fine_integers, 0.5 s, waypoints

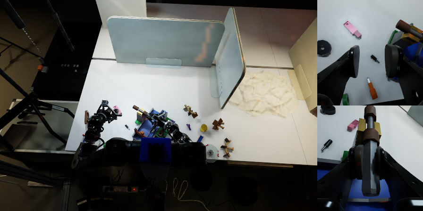R 345 58 138, 54 80 -25, 83 -49 26, 18. L 319 271 237, 67 -19 -72, -9 -98 17, 38. Camera -200 -13 1278, 48 1 -88, 4 -100 1
34526,5840,13766,-17822,-12754,-16007,1816,31866,27102,23731,27448,-361,10764,3779

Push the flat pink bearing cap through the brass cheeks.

34437,5942,12283,-17715,-12755,-16056,329,31867,27120,23725,27448,-362,10767,3790
